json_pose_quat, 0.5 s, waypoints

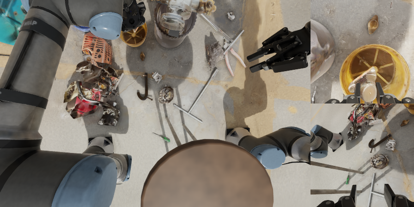R 400 -211 374, -33 65 -68, 74 -27 -61, 44. L 637 159 143, 0 -7 -100, -31 95 -6, 26. Camera 343 94 761, -12 -2 -99, -6 -100 3
{"right": {"position": [0.400, -0.211, 0.374], "rotation": [0.396, -0.796, -0.457, -0.021], "gripper": 0.044}, "left": {"position": [0.637, 0.159, 0.143], "rotation": [0.004, 0.158, -0.987, 0.033], "gripper": 0.026}}

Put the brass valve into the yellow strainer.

{"left": {"position": [0.660, 0.155, 0.057], "rotation": [0.005, 0.193, -0.981, 0.035], "gripper": 0.000}}
